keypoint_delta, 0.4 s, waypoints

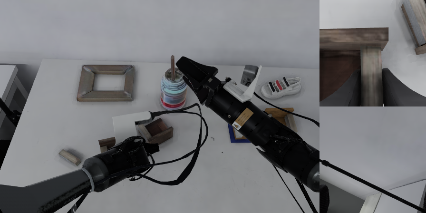R 54 430 374, -72 -13 68, 20 90 38, 84. L -82 684 316, -14 89 44, 97 3 24, 16. Camera 762, 0 83 56, 100 0 0

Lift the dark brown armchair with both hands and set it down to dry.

R494543497495511506494528486 L479430499565496486575498523
